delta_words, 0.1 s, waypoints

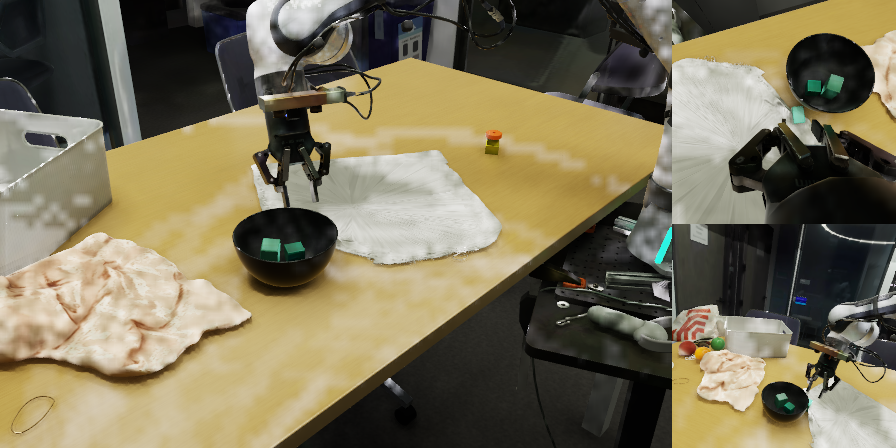R -62 538 992, 16 87 -46, -94 0 -34, 48. Camera 606, 0 51 86, 100 0 0

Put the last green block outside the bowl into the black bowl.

R right 3 down 23 near 11 tipaway 0 open 1
